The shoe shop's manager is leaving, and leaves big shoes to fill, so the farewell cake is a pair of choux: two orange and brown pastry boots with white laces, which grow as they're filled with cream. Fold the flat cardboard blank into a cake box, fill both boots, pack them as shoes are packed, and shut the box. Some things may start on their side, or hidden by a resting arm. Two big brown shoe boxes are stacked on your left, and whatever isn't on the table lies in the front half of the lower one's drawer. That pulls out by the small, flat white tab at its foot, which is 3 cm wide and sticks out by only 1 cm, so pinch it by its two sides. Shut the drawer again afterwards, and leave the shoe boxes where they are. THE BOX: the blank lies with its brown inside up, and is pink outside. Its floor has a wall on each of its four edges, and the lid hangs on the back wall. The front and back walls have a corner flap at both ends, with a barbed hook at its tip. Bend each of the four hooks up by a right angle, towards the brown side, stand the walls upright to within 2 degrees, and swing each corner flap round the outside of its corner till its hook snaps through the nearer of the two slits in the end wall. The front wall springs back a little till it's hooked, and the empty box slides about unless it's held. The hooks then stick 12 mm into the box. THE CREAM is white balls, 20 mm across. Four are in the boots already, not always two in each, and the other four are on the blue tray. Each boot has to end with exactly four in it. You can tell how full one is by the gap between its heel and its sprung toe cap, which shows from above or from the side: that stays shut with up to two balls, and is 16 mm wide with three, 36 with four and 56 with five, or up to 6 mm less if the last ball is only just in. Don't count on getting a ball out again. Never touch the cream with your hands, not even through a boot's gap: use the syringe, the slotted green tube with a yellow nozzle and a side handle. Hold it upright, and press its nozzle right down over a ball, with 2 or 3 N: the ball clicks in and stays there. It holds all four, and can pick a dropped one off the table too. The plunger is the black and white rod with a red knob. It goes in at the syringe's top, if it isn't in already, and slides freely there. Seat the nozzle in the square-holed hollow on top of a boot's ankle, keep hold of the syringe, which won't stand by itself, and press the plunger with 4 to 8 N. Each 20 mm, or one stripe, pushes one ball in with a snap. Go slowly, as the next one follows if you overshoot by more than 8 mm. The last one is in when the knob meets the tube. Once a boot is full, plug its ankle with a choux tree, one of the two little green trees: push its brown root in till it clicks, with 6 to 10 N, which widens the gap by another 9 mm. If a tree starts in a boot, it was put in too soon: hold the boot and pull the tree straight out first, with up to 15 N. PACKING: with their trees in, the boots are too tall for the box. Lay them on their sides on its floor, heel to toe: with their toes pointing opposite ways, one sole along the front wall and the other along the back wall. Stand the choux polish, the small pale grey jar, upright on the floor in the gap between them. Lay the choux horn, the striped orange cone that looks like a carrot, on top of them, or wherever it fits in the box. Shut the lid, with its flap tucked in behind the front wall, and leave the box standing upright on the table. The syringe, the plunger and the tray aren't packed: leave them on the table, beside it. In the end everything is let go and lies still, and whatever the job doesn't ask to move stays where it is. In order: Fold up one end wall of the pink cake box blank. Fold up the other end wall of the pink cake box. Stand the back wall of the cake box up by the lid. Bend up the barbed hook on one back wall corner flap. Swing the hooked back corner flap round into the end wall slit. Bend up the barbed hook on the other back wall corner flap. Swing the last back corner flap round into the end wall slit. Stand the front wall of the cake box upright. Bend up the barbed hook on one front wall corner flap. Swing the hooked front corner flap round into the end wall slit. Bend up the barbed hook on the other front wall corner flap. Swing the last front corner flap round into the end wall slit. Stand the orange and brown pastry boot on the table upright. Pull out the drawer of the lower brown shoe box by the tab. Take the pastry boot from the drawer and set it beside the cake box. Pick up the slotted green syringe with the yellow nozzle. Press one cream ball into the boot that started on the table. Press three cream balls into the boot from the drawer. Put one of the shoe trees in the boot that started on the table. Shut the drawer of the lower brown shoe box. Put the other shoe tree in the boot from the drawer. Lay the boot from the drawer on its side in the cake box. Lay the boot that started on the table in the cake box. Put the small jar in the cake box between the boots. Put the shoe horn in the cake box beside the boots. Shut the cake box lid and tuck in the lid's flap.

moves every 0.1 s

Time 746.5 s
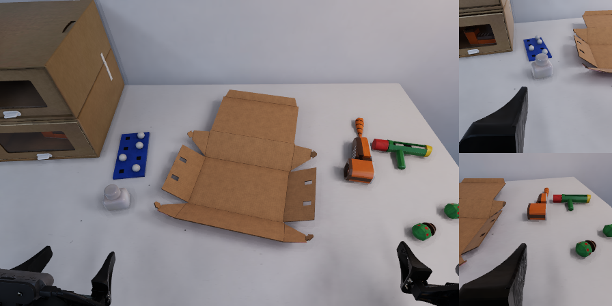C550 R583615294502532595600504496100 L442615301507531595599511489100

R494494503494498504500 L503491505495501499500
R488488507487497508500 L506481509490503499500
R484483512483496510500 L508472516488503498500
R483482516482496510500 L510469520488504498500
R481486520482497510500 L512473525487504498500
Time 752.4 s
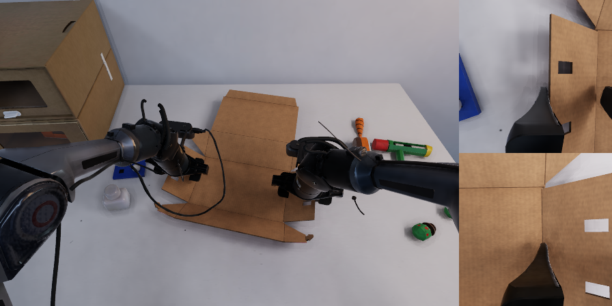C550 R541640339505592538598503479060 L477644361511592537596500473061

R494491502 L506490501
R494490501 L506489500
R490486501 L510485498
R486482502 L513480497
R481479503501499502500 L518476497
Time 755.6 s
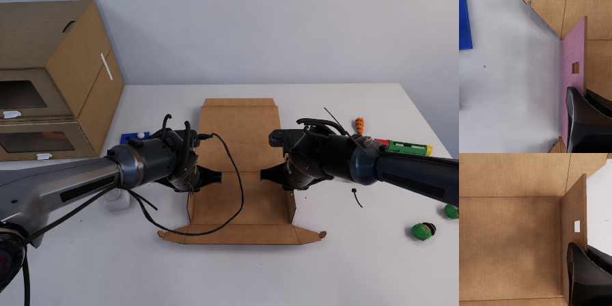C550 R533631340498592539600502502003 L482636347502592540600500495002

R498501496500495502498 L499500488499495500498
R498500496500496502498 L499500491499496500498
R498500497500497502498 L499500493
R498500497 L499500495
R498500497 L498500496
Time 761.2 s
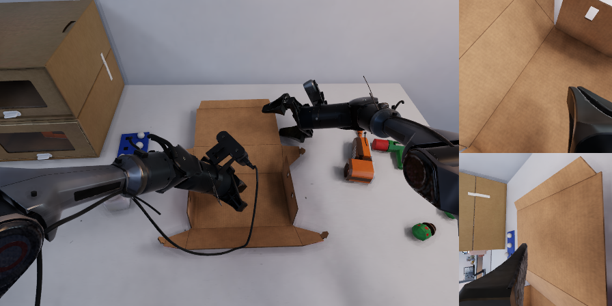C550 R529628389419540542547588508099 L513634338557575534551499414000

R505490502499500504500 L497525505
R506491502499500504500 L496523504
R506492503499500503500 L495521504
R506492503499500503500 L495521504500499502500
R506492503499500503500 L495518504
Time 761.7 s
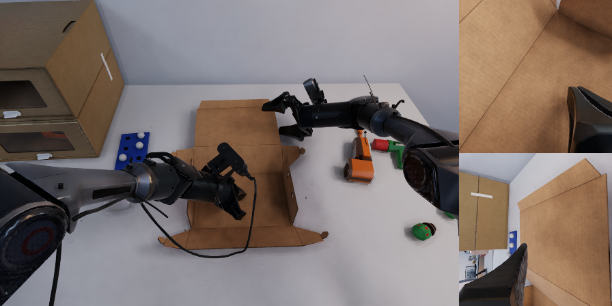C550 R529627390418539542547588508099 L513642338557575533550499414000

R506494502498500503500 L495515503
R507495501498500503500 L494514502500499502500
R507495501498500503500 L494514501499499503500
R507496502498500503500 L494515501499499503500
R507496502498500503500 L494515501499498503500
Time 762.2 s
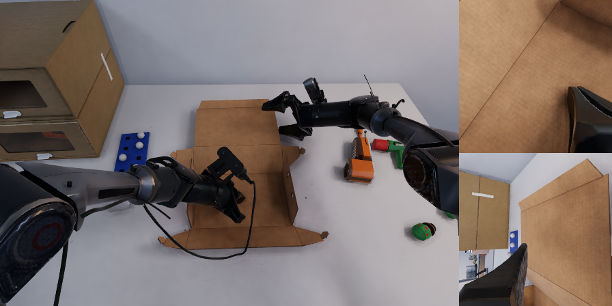C550 R529627390418539541546588509099 L513645338557576532551499414000

R507496502498501502500 L494514501499499503500
R507495502 L494514501499499503500
R507495502498501503500 L494514500499499503500
R507496502 L494514500499499503500
R507495502 L494514500498499503500
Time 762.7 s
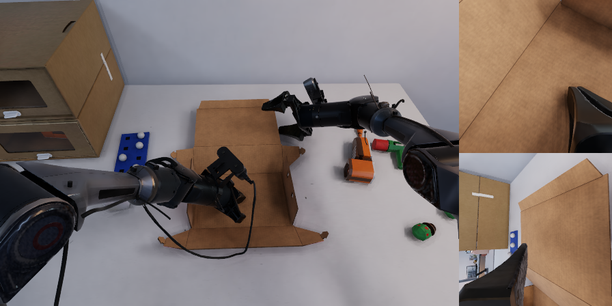C550 R529627390418539541546588508099 L513644338557575533551499414000

R507496502 L494514500498499503500
R507495502 L494514500498499503500
R507495502 L493514500499500504500
R507495502 L493514501499500504500
R507495502 L493514501499500504500
R507495502 L494514500499499503500
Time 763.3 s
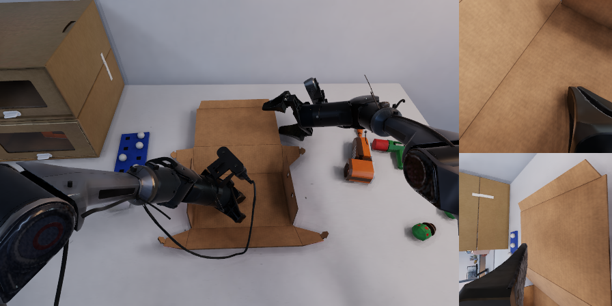C550 R529627390418539542546589508099 L513644338557575533551499414000

R506496501 L494514501499499503500
R503497501 L494514500499500504500
R501498500 L493514500498500504500
L493514500498500504500
L494514500499500503500
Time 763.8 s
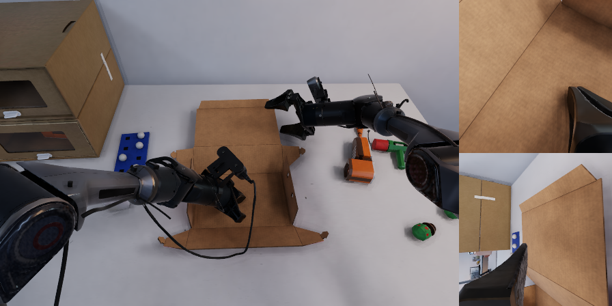C550 R530626390418538542545589507099 L513644338557575533551499414000

L493514500499499503500
L493514500499499503500
L493514500499499503500
L493514500498499504500
L493514500498500504500
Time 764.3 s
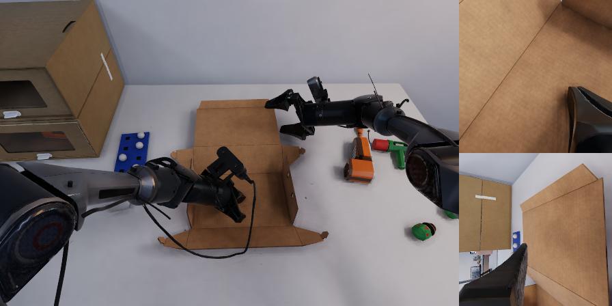C550 R530626390417538541544590507099 L513644338557575533552498414000

L494514500498499503500
L494514500499500503500
L493514500499500504500
R490505505 L493514500499500503500
R481510510 L493514500499499503500
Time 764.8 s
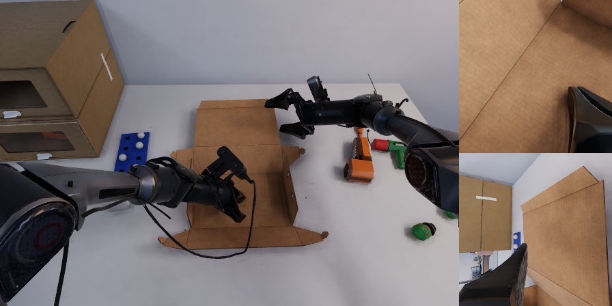C550 R529626391417537542544590507099 L513644338557575533551499414000

R473514513 L493514500499499504500
R470517514 L493514500498499504500
R481508509 L493514499498500503500
R493499503 L494514500499500503500
R500491499502501497500 L493514500499500504500
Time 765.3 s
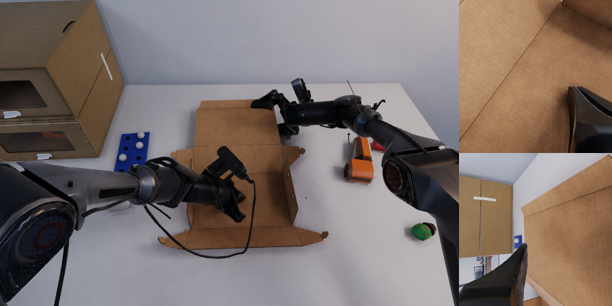C550 R521629394416536541542591506099 L513644338557575533551499414000

R501486498503501497500 L493514500499499504500
R501476490508498494500 L493514500499499504500
R500469482513495492500 L493514500499499503500
R500467475516494490500 L494514499499500503500
R498464471518493491500 L493514499498500504500
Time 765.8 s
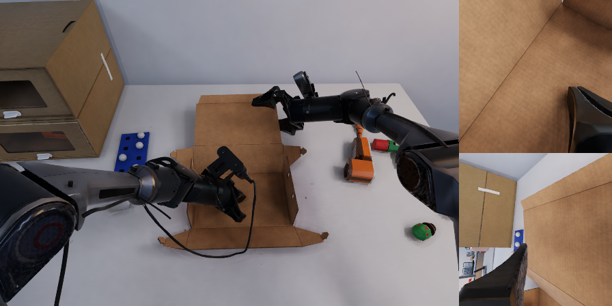C550 R522621389417538541548586517099 L513644338557575533551499414000

R497464467518492491500 L493514499498500504500
R496465464517492492500 L493514499498499504500
R495468462516492493500 L493515499499499504500
R494471460516492494500 L493515499499500503500
R493476461515493494500 L493515499499500504500
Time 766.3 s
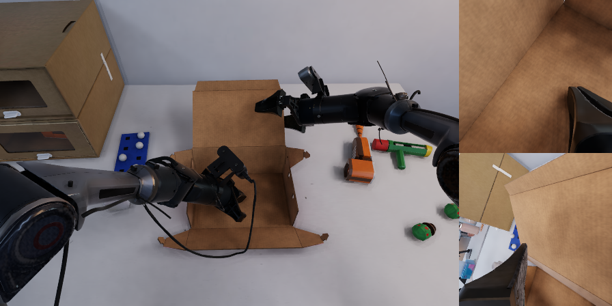C550 R523611375417539541554575538099 L513644338558575533551499414000

R493480463514493495500 L493515499498500504500
R493484467511494496500 L492515499498499504500
R493487470510495497500 L492515499498499504500
R492488472509495497500 L492515499499499504500
R492489472508494497500 L493515499499499504500
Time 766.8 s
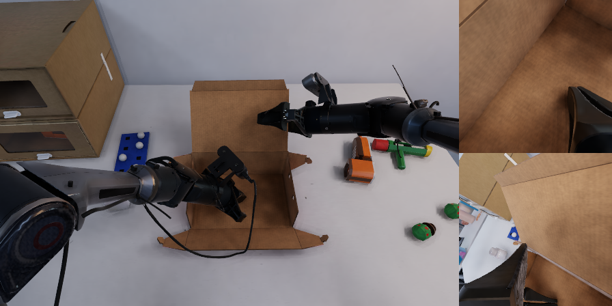C550 R524608365418539542557566550099 L513644338557575533551498414000

R492490479506495498500 L492515499499500504500
R491491485504496500500 L492515499498499504500
R491492489502497501500 L492515499498499504500
R491492491502497501500 L492515499499499504500
R504490493502497501500 L492515500499500504500
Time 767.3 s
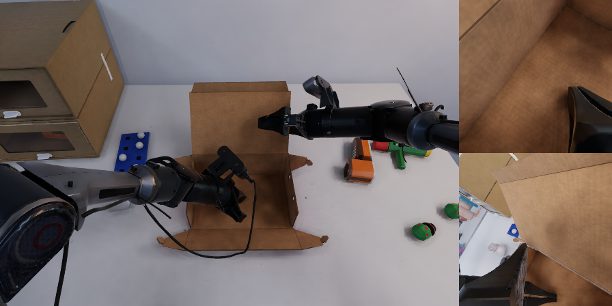C550 R524608363418539542557564552099 L513644338557575533551498414000

R516488496502497500500 L492515499499500504500
R524489491500499497500 L492515499498499504500
R530491487498503494500 L493514500499499504500
R527503487494508489500 L493514500499500503500
R523514489491511486500 L493514500499500503500
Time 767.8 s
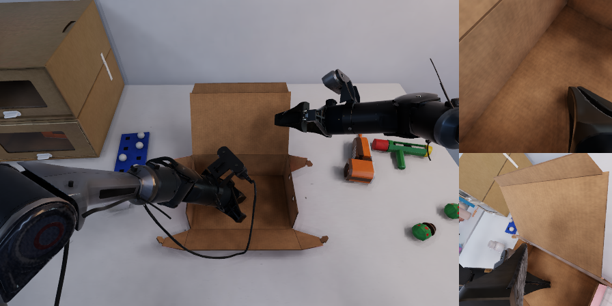C550 R533604360422544544562562548099 L513644338557575533551498414000

R521521493489514484500 L493514500499500504500
R521523495489515483500 L492514500499499504500
R520523495489516483460 L492514500499499504500
R521522495490516483460 L493514500499499503500
R521521495490516483460 L493514500499499504500
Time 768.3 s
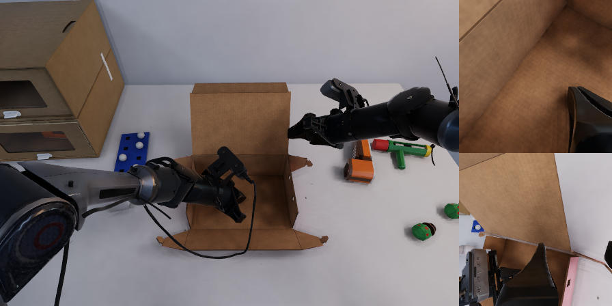C550 R540612357442567547581554523058 L513644338557575533551499414000

R522520496491516483460 L493514500499499504500
R522519496491515483460 L493514500499499504500
R522517498492515483467 L493514500499500504500
R515508501496510488482 L493514500499500504500
R514507502497509489500 L493514500499500504500
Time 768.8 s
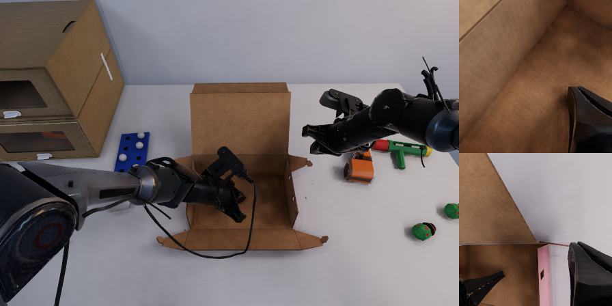C550 R548619355467583545593537500000 L513644338557575533551498414000

R512510501497508489500 L493514500499499504500
R512512500495508489500 L493514500499499504500
R509510500496506492500 L493514500499500504500
R508508500497504493500 L493514500499500504500
R506507500498503493500 L493514500499499504500
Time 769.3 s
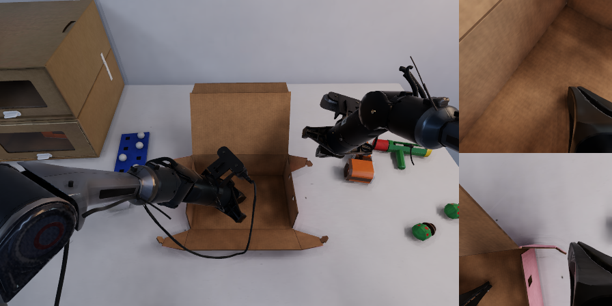C550 R551622355480588542595527488000 L513644338557575533551498414000

R506508500498504493500 L493514500499499504500
R507508500497504493500 L493514500499499504500
R507508500497504493500 L493514500499500504500
R506507500498503494500 L493514500499500504500
R503505500499502496500 L493513500499499503500
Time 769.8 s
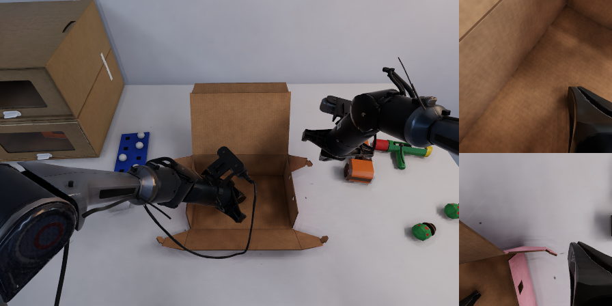C550 R554624354489592539596520480000 L513644338557575533551498414000

R501502501500500497500 L493513500499499503500
R500501502 L493513500499500504500
R500501502 L493513500498499504500
R500501502 L493513500498499503500
R500502501 L493513500499499503500
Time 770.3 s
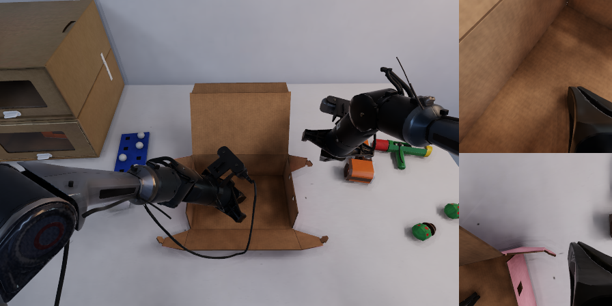C550 R554624354490592538596519479000 L513644338557575533551498414000

L493513500499500503500
L493513500499499503500
L493513500498499503500
R500501501 L493513499498499503500
L493513500499499503500
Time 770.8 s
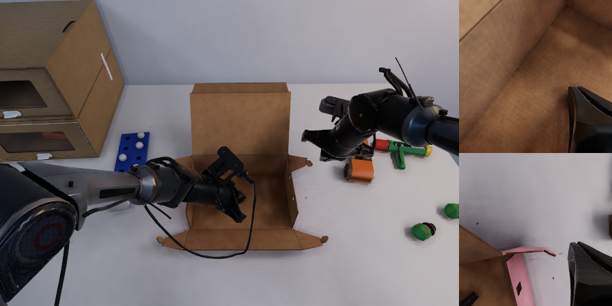C550 R554624354491592538596518480000 L513644338557575533551499414000

L493513500499499503500
L493513500499500503500
L493513500498499503500
R493495504504495505500 L493513500498499503500
R486488507508491511500 L493513499498499503500
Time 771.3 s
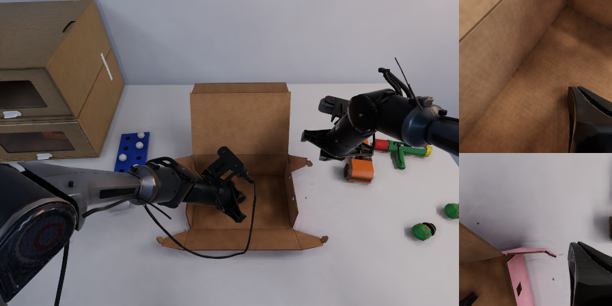C550 R553624355488591540597520483000 L513644338557575533551499414000

R481483508511487515500 L493513499499499503500
R479477508512486518500 L493513500499500503500
R479473509513486518500 L493513500499500503500
R479472509513486518500 L493513499498499503500
R480472509513487518540 L494513499498499503500
